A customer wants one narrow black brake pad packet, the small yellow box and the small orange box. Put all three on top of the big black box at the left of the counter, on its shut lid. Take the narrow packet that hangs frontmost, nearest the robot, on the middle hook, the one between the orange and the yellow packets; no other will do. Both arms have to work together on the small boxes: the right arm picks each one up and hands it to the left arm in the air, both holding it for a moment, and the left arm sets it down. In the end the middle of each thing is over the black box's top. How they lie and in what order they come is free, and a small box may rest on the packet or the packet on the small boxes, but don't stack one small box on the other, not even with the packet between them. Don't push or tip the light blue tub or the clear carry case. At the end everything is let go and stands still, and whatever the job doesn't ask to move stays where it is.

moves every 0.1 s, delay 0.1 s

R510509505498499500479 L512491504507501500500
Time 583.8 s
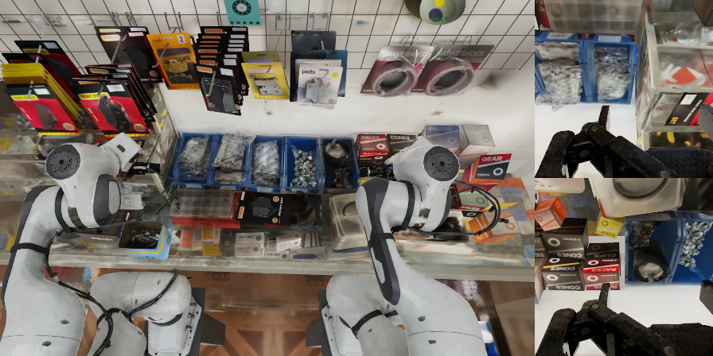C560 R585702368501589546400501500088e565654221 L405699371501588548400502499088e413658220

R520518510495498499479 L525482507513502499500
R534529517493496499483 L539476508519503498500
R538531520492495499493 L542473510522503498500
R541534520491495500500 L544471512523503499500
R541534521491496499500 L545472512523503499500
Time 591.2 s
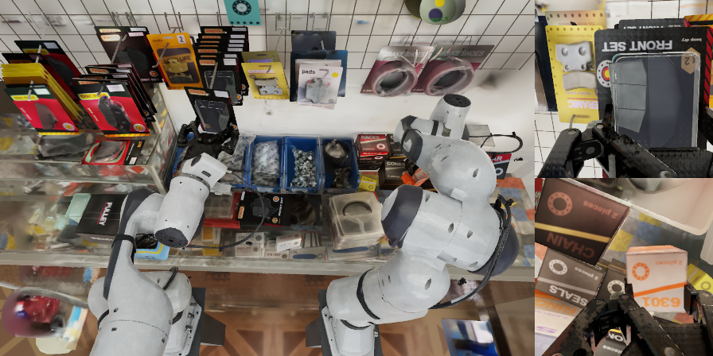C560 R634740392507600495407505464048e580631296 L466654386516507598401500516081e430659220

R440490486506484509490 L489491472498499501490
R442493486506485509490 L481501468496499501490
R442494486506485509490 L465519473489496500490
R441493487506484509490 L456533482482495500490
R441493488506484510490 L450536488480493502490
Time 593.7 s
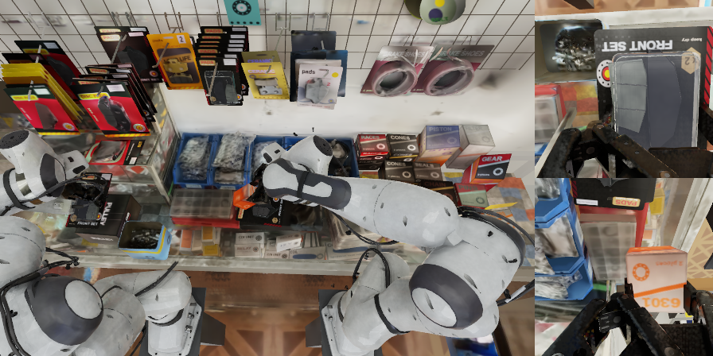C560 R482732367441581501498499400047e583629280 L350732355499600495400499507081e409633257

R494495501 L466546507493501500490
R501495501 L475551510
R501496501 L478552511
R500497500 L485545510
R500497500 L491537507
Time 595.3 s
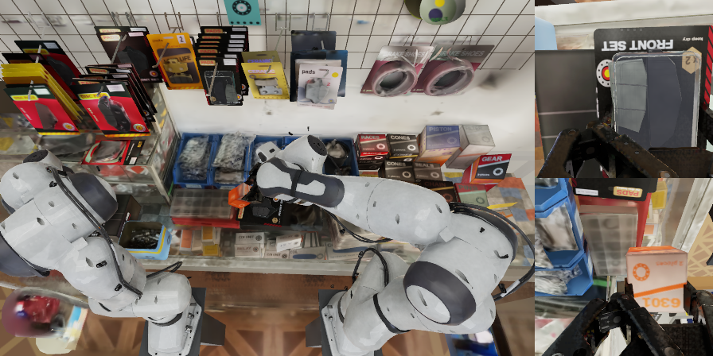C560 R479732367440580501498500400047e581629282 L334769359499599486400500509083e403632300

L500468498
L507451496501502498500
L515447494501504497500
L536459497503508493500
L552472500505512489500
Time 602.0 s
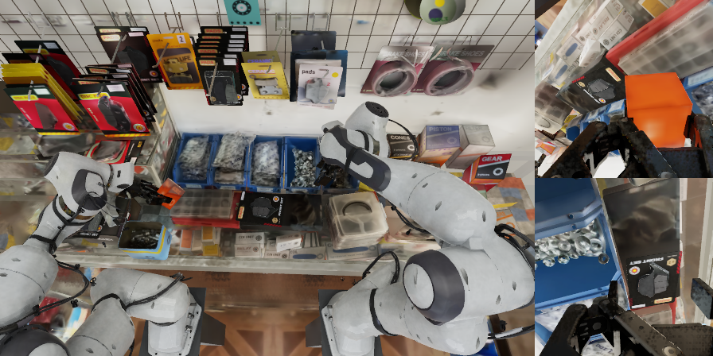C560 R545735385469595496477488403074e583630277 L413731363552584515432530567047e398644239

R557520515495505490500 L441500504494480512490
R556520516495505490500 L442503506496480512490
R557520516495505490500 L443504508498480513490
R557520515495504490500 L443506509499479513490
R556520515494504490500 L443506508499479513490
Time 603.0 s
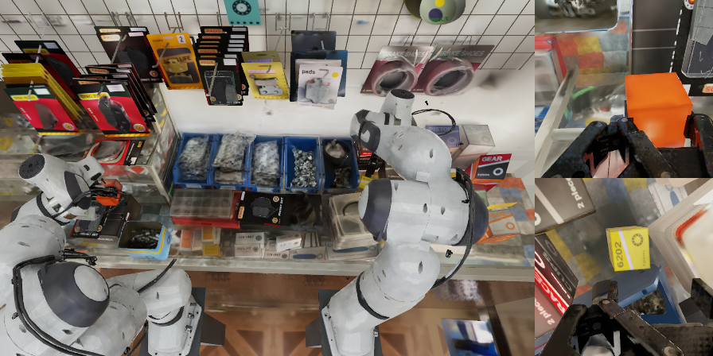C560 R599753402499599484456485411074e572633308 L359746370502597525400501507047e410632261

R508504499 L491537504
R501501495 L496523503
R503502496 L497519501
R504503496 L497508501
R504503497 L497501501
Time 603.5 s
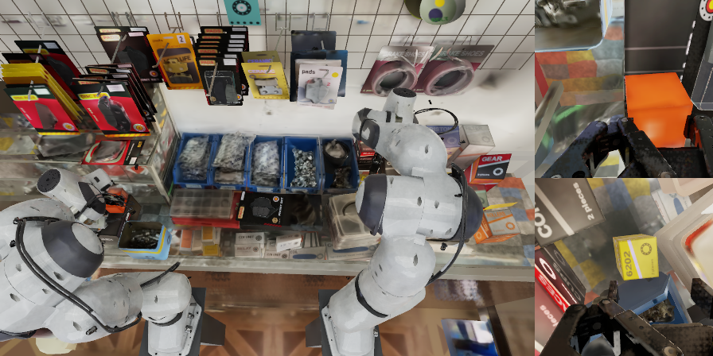C560 R602754403500599483455485412074e571634311 L357762371502597525400500506047e405630276

R503502498 L497498500
L498499499
L498499500
L498499500
L498498500
hold
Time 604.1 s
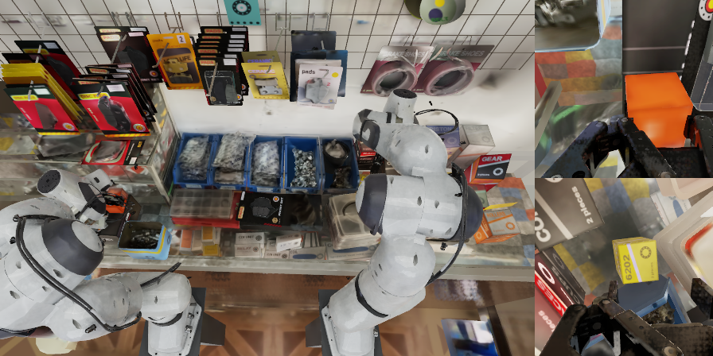C560 R602754402501598482455485412074e571634311 L356762371502597525400500506047e405630277

hold
hold
hold
hold
R500514502497499498500 L500500500500500500540
R500527504495498497500 L500499499500500500540
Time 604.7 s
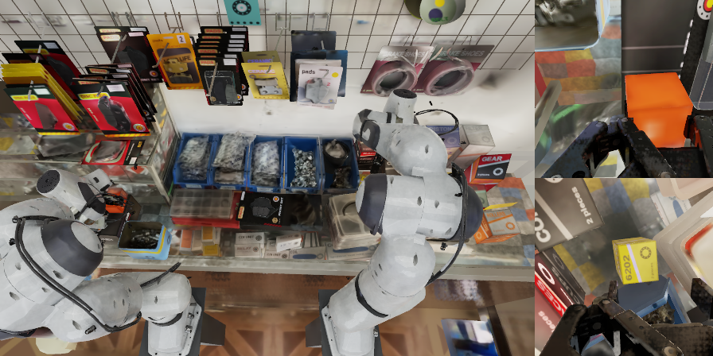C560 R603755402501598482455484412074e570635312 L356762371502597526400500506047e405630275

R500540506494497496500 L500488496500500500540
R500540506495498497500 L500476493500500500534
R501534499497499499500 L500467490500500500525
R501531495 L500466489499500500517
R501524494 L501470491499500500508
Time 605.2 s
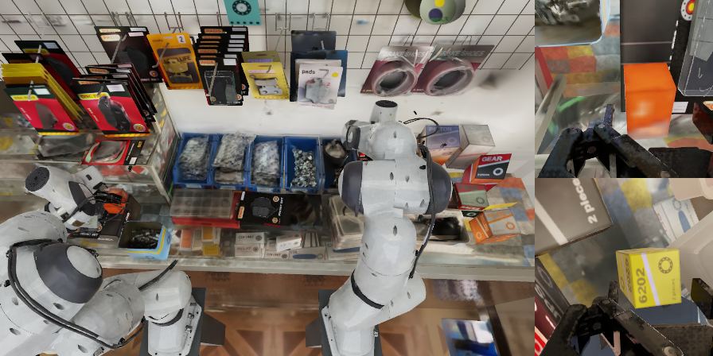C560 R603774402507596473457479412074e566643326 L356751369502596527400500506084e408631265

R501520495 L501473492
R500515498 L501487495
R499514498 L501498498
R499508499 L501504501
R499502500 L501502502
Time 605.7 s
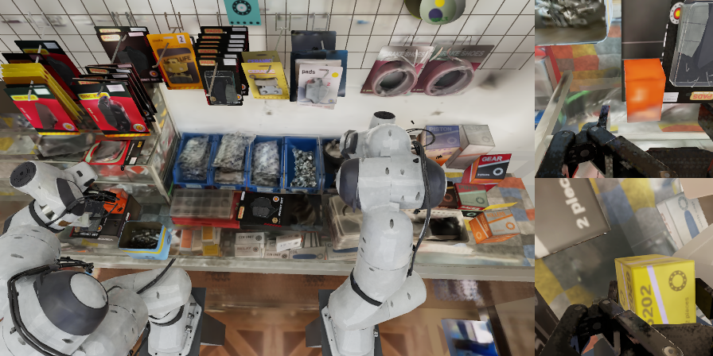C560 R604782400507596473457479412074e565645329 L356742366502597526400500506088e412633255

hold
hold
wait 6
R500500500500500500460
R500500500500500500460
R500501501500500500460
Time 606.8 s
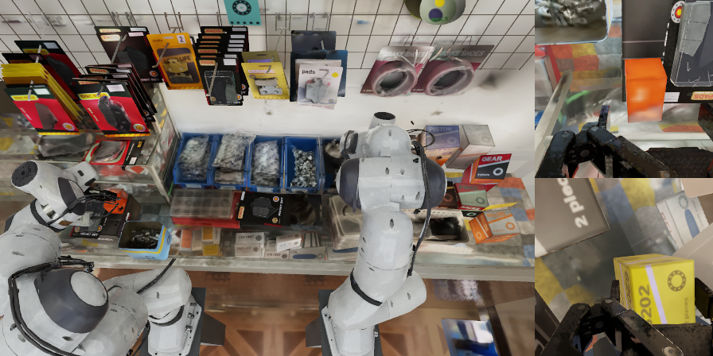C560 R604783399506596474457479412067e565645329 L356743366502597526400500506088e412633256

R501501501501500500460
R501501501500500500460
R501501501500500500460
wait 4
R501487501 L513496498499506497500
R502472502 L526492496498512494500
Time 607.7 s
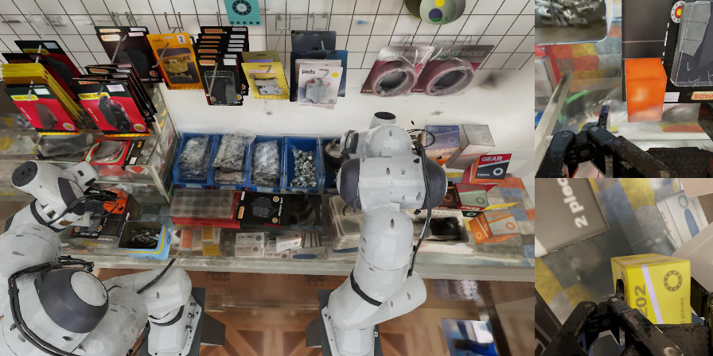C560 R604783400506596474457479412063e566644328 L357743366502597525400500508088e411633255

R504449502 L536486494498515491500
R504437501 L537486492499516491500
R504434501500499501490 L539487492499516491500
R503436502500499502490 L539487493498516491500
R494439497500498505490 L538487494498517491500
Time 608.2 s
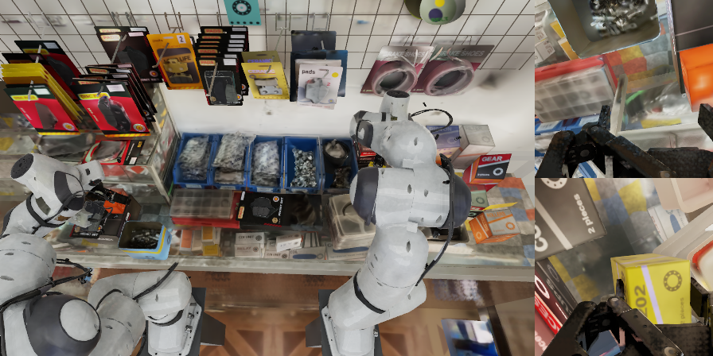C560 R605756402505597475458479411062e570637315 L376737363523596519408515536088e409637247

R485441493500496507490 L537487495499517491500
R463461483501495510490 L538488495501516491500
R448480476502494513490 L538488495502516491500
R439496471502493514490 L538490497503516490500
R442496473503494513490 L538492498503516490500
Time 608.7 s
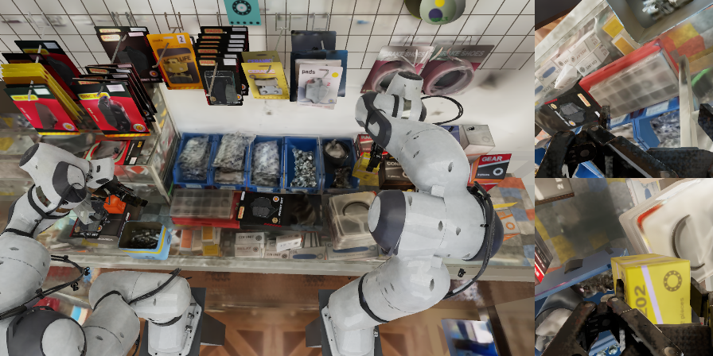C560 R588736395490597477471475408062e575631298 L396730361543590509427528563088e402640244

R443493474503495513490 L537493500505515490500
R442494473503494513490 L537492501507514490500
R442495473502494513490 L535495502508513490500
R442495474502494513490 L535497502509513490500
R442495474503494514490 L534498505510512490500
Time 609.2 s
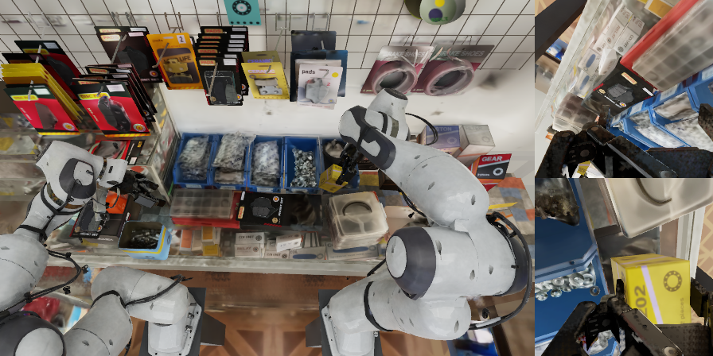C560 R558733381469593479488474404062e579629282 L416727361560580504453530583088e393643244

R442495474503494514490 L533498506511511490500
R441495475502495513490 L532499506511511489500
R439495478502495512490 L533499506511511489500
R438498483502495510490 L533499506511512489500
R438500486501496508490 L533498506511512490500
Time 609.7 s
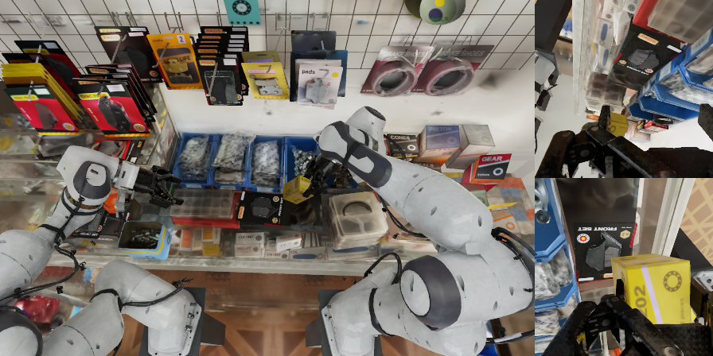C560 R526731369451585479504478403062e582629275 L434726364575566504478518596088e382646247

R436501492501498506490 L532499506510511490500
R435502497501499504490 L532499506511511489500
R439504500500499503490 L535504505509509491500
R443503501 L537508504507507493500
R455502502 L535514502504504497500
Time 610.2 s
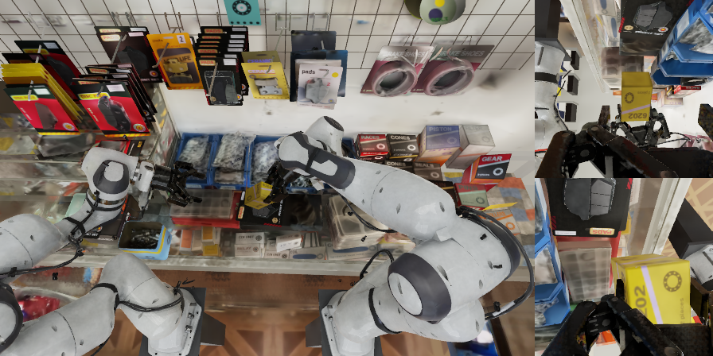C560 R494734366446581478510480402062e576629281 L451726367586552499500502600088e371647258

R463500501500500502490 L529516501
R482498500 L515510500
R495498500 L504503500
R501497500 L497499500
R500496499 L499500498
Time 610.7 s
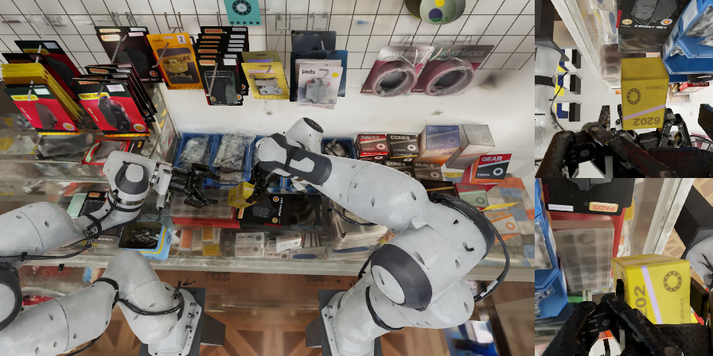C560 R482735366444580478510480402062e570629286 L461730368586550499501500600088e369647267

R499497498 L500500498
R499498499
hold
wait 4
L513507500
L525514500
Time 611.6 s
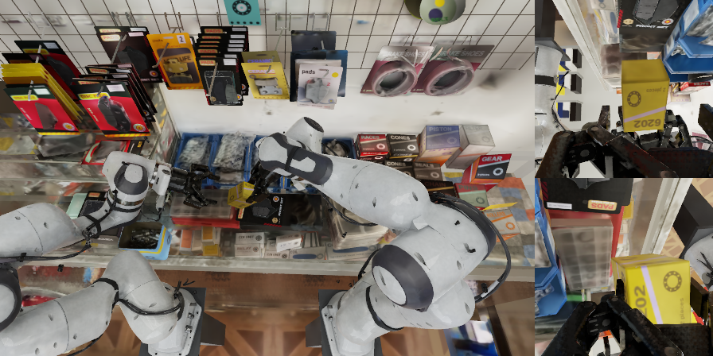C560 R482734366444580478510480402062e570629286 L461730367586550498502500600088e368647268

L534519501
L531519502
L524515502
L520513502
L510507502
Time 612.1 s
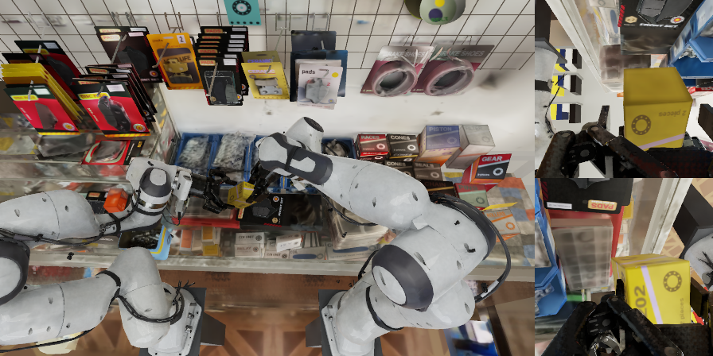C560 R482734366444580478510480402062e570629286 L475738367586550498502500600088e368646280

L503502502
L498499502
hold
hold
hold
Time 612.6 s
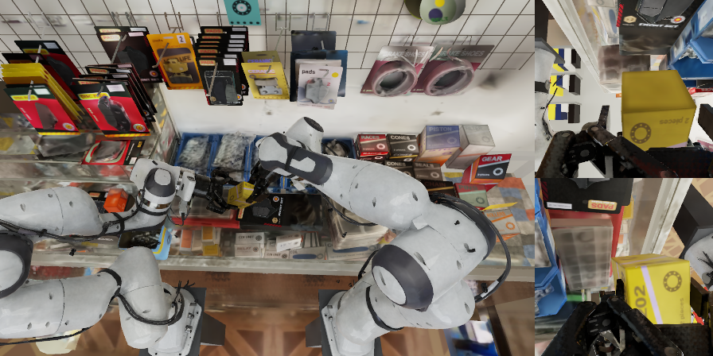C560 R482734366444580478510480402062e570629286 L477739367587550499502500600088e368646283

L501501500500500500460
L501501501500500500460
L501501501500500500460
L500500501500500500460
L500500500500500500460
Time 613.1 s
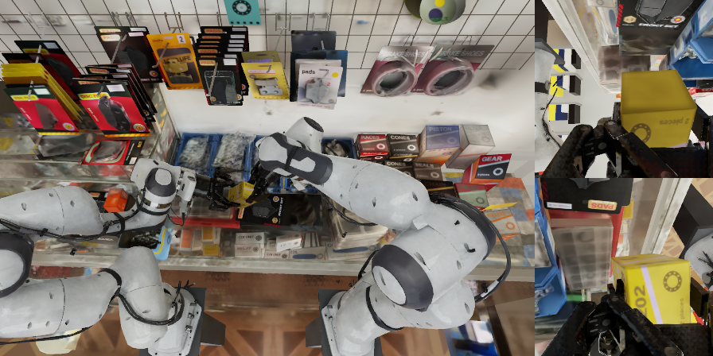C560 R482734366444580478510480402062e570629286 L477740367586550498502500600063e368645284

L500500501500499500460
L500500501500499500460
L500500501500499500460e503497500
Le503497500
hold
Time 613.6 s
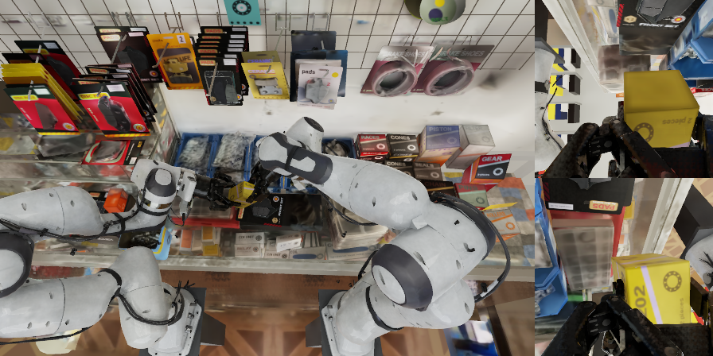C560 R482734366444580478510480402062e570629286 L477740367587550499501500600058e368645284

hold
hold
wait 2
R500499498500500500526
R500498499500500500526
R509486502500500500526 L499499501
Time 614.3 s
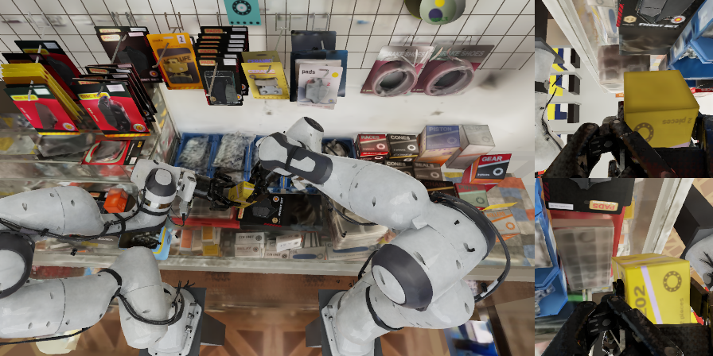C560 R482734366444580478510480402066e571629286 L477740367587550499501500600058e369645283

R518476506500500500518 L498498500
R529467511500500499510 L483494496496496502490
R531465512 L468493493492492505490
R526470511 L451490488489488508490
R523475509 L446489486488485510490
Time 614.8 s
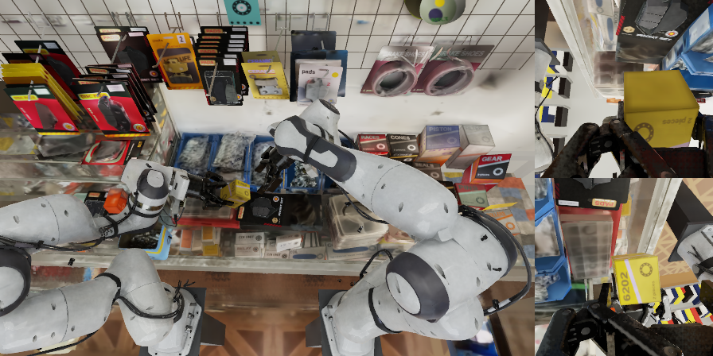C560 R491718370443579478511480403088e576629281 L468738367584555503491508599058e372644272

R513489505 L442488486487484511490
R506499503 L443489485486485511490
R501505502 L443489487486485511490
R502504503 L443489488487484512490
R502503503 L442491486488483511490
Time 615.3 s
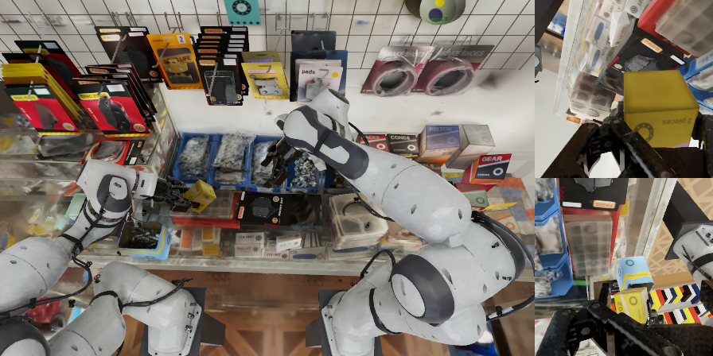C560 R495713371444579477511480403088e578629279 L438733361569572511459526587058e388646242

R502503502 L441493486489482511490
R502503502 L440495486490482511490
R501501501 L441495487491482512490
L442498487493481512490
L442500487495480512490
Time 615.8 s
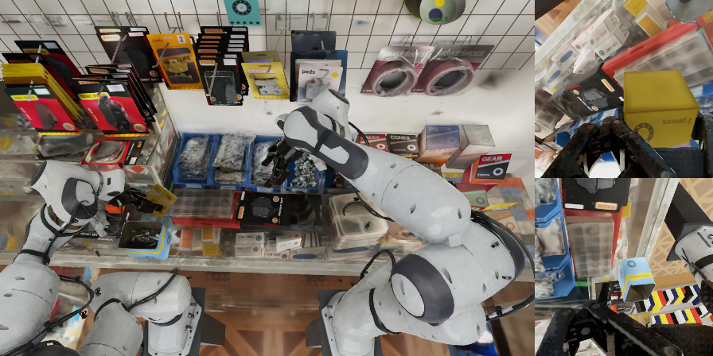C560 R496714371444580478510480403088e578629279 L406730355548586517427529561058e407647232

L443503486497480512490
L443503487498480512490
L445505488498480512490
L445506488498480513490
L445515490498481512490
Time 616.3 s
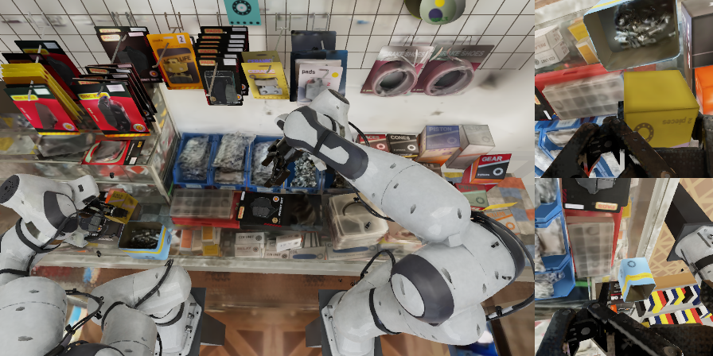C560 R496714372444580478510480403088e578629279 L375732349520595525405513527058e422646232

L447522491499482511490
L463541497499489507490
L479553501500496504490
L490551504
L492539504
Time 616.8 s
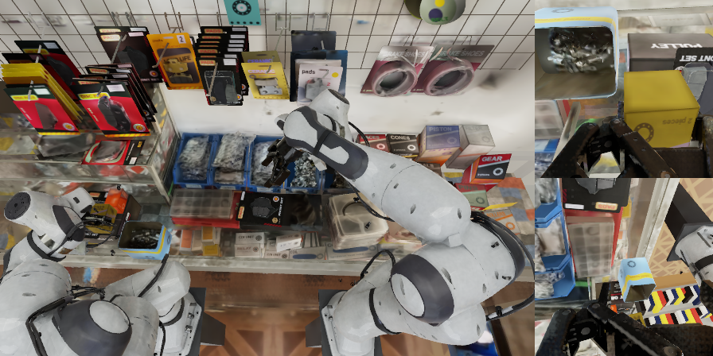C560 R496714372444580478510480403088e578629279 L356750347502597525400500506058e422638245

L496524502
L499520501
L500509500
L500502501
hold
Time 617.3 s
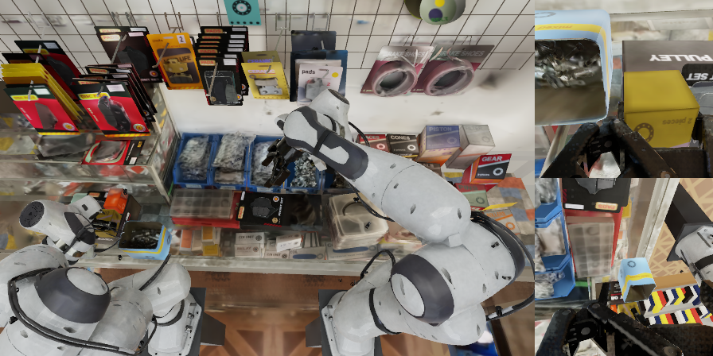C560 R496714372444580478510480403088e578629279 L355761347501597526400500506058e415633255

hold
L500499500500500500530
L500498499500500500530
L500484496500500500530
L501471491500500499523
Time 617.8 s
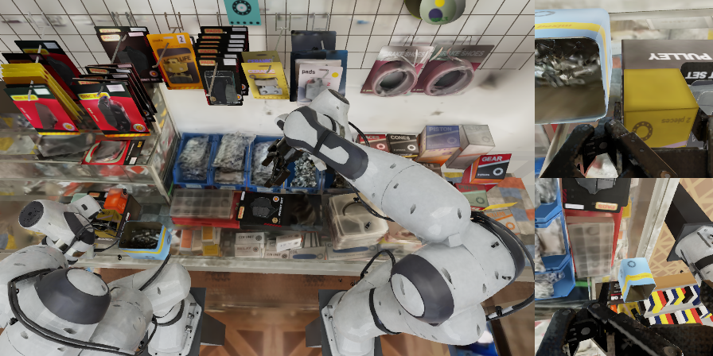C560 R496714372444580478510480403088e578629279 L354760348501597526400500506069e416634253

L500458486499500500514
L500456484499500500505
L500461487
L500467489
L501485494
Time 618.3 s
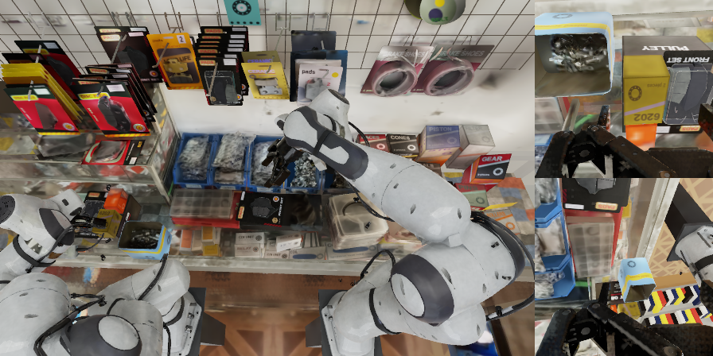C560 R496714372444580478510480403088e578629279 L354739342502596527400500506088e428642238

L501497497
L501505499
L499503499
L500502499
L500502499
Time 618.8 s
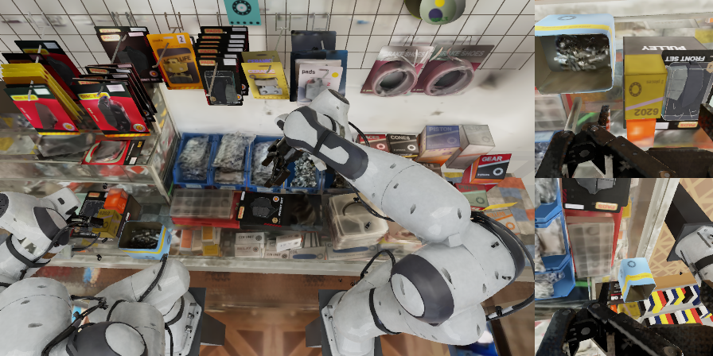C560 R496714372444580478510480403088e578629279 L354736341502596526400500506088e430644236

hold
hold
hold
hold
hold
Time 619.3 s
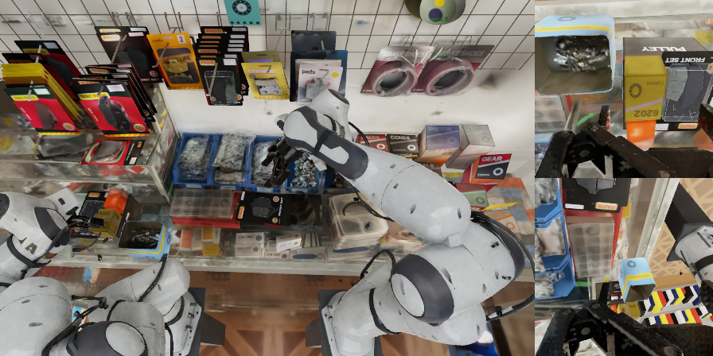C560 R496714372444580478510480403088e578629279 L354737341502597526400500506088e430644237

hold
hold
hold
hold
hold
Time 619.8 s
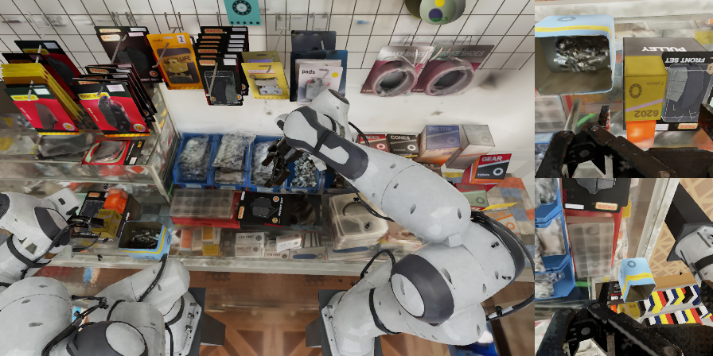C560 R496714372444580478510480403088e578629279 L354737341502597526400500506088e430644237

hold
hold
hold
hold
hold
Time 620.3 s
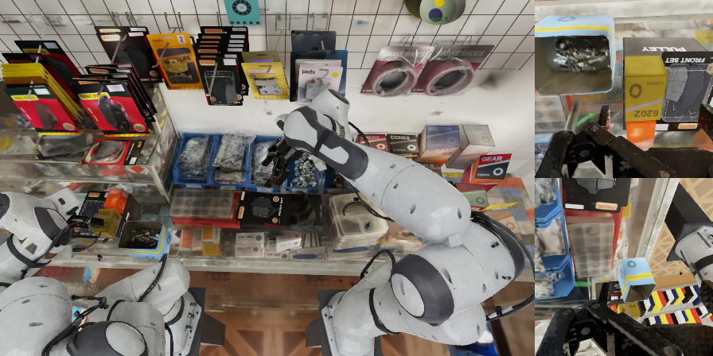C560 R496714372444580478510480403088e578629279 L354737341502597526400500506088e430644237

done
